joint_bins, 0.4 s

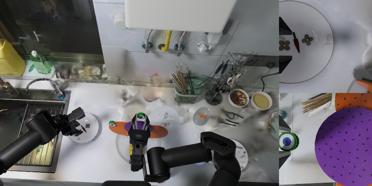R joints -76 -35 104 -133 108 11 103, 430 -38 257, 98 -6 -17, 6 100 1, 35. L joints -59 72 -71 -113 41 53 -35, 426 288 58, 18 -33 -93, -88 -47 0, 39. Camera 52 -26 1252, 45 0 -89, 5 -100 2

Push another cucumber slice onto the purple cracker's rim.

149 129 115 133 142 114 123 0 128 128 128 128 128 128 128 90
